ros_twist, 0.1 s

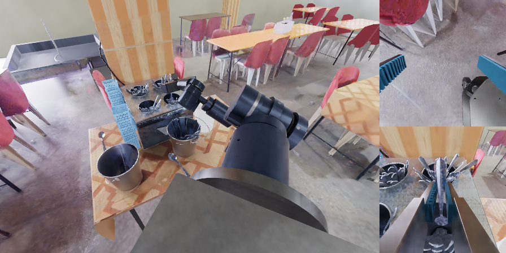R 544 -777 327, 74 -54 -40, -59 -81 0, 12. L 334 420 35, 53 0 -85, 0 -100 0, 92. Base. Head -67 42. Camera 104 -71 765, 31 -67 -67, -91 -41 -1

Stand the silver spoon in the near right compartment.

right_twist: {linear: {x: 0.009, y: 0.001, z: -0.027}, angular: {x: 0.00, y: 0.00, z: 0.00}}
right_gripper: {position: 0.005}
left_twist: {linear: {x: 0.000, y: 0.000, z: 0.000}, angular: {x: 0.00, y: 0.00, z: 0.00}}
left_gripper: {position: 0.092}
cmd_vel: {linear: {x: 0.000, y: 0.000}, angular: {z: 0.00}}
head: {pan: 0.00, tilt: 0.00}
